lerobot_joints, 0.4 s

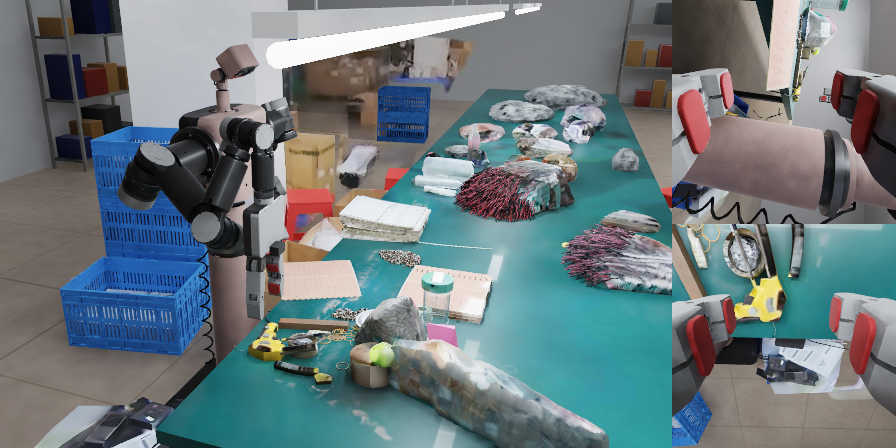R joints -34 74 -115 116 72 -148 -113, 333 -420 165, -2 1 -100, 2 -100 -1, 106. L joints -19 -79 80 -96 -131 73 57, 91 183 28, 60 -79 -17, 14 -10 98, 106. Camera 952 -1615 859, -32 88 -34, 94 34 0
{"right_j1.pos": -34.1, "right_j2.pos": 73.6, "right_j3.pos": -115.4, "right_j4.pos": 115.7, "right_j5.pos": 71.7, "right_j6.pos": -147.8, "right_j7.pos": -112.7, "right_grip.pos": 100, "left_j1.pos": -18.7, "left_j2.pos": -79.0, "left_j3.pos": 80.0, "left_j4.pos": -96.4, "left_j5.pos": -130.7, "left_j6.pos": 73.0, "left_j7.pos": 57.4, "left_grip.pos": 100}

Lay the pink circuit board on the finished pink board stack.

{"right_j1.pos": -34.1, "right_j2.pos": 73.8, "right_j3.pos": -115.7, "right_j4.pos": 115.5, "right_j5.pos": 71.4, "right_j6.pos": -147.6, "right_j7.pos": -112.6, "right_grip.pos": 100, "left_j1.pos": -12.5, "left_j2.pos": -79.5, "left_j3.pos": 84.7, "left_j4.pos": -98.0, "left_j5.pos": -134.1, "left_j6.pos": 67.9, "left_j7.pos": 66.7, "left_grip.pos": 100}
